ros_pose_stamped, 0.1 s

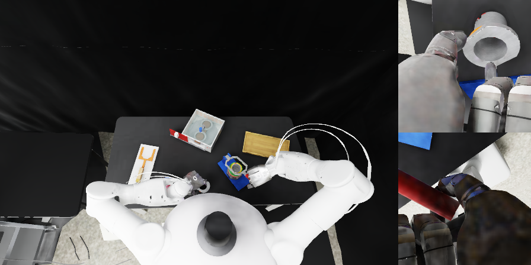R 279 -219 156, 7 5 -100, 22 -97 -3, 0, tips -33 -96 186, -33 -99 187, -18 -80 94, 2 -80 88, 23 -81 82. L 270 62 100, 0 0 -100, 80 -60 0, 43, tips -43 75 196, -42 126 197, -17 77 97, 3 78 91, 24 78 85. Camera 8 50 1295, 45 1 -90, 0 -100 -1
right_pose: {position: {x: 0.2785, y: -0.2185, z: 0.1562}, orientation: {x: -0.993, y: -0.111, z: -0.037, w: 0.020}}
right_gripper: {position: 0.0000}
right_thumb: {thumb_x: -0.0333, thumb_y: -0.0964, thumb_z: 0.1863}
right_index: {index_x: -0.0325, index_y: -0.0994, index_z: 0.1867}
right_middle: {middle_x: -0.0183, middle_y: -0.0797, middle_z: 0.0940}
right_ring: {ring_x: 0.0018, ring_y: -0.0804, ring_z: 0.0877}
right_little: {little_x: 0.0231, little_y: -0.0809, little_z: 0.0817}
left_pose: {position: {x: 0.2696, y: 0.0621, z: 0.1001}, orientation: {x: 0.894, y: 0.449, z: -0.001, w: 0.001}}
left_gripper: {position: 0.0434}
left_thumb: {thumb_x: -0.0434, thumb_y: 0.0747, thumb_z: 0.1961}
left_index: {index_x: -0.0421, index_y: 0.1264, index_z: 0.1970}
left_middle: {middle_x: -0.0172, middle_y: 0.0773, middle_z: 0.0974}
left_ring: {ring_x: 0.0026, ring_y: 0.0776, ring_z: 0.0914}
left_little: {little_x: 0.0240, little_y: 0.0784, little_z: 0.0849}

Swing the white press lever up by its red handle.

right_pose: {position: {x: 0.2825, y: -0.2168, z: 0.1689}, orientation: {x: -0.993, y: -0.111, z: -0.046, w: 0.022}}
left_pose: {position: {x: 0.2696, y: 0.0622, z: 0.1000}, orientation: {x: 0.894, y: 0.449, z: -0.001, w: 0.001}}
left_gripper: {position: 0.0460}
left_thumb: {thumb_x: -0.0431, thumb_y: 0.0752, thumb_z: 0.1959}
left_index: {index_x: -0.0421, index_y: 0.1263, index_z: 0.1970}
